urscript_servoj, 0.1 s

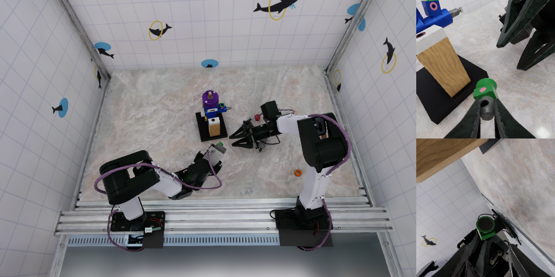R joints 16 110 57 -19 -72 49, 294 -62 90, -15 95 -29, -45 -33 -83, 35. L joints -64 98 24 54 -33 3, 256 4 88, 84 -45 -29, -52 -82 -24, 12. Camera -174 2 945, 49 4 -87, 0 -100 -4
servoj([0.2799, 1.9253, 1.0005, -0.3273, -1.2599, 0.8561]) # right
rq_move(160) # right
servoj([-1.1145, 1.7188, 0.4198, 0.9432, -0.5777, 0.0503]) # left
rq_move(223) # left

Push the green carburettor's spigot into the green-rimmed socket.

servoj([0.2802, 1.9253, 1.0000, -0.3275, -1.2605, 0.8578]) # right
rq_move(163) # right
servoj([-1.1172, 1.7233, 0.4183, 0.9559, -0.5776, 0.0491]) # left
rq_move(243) # left
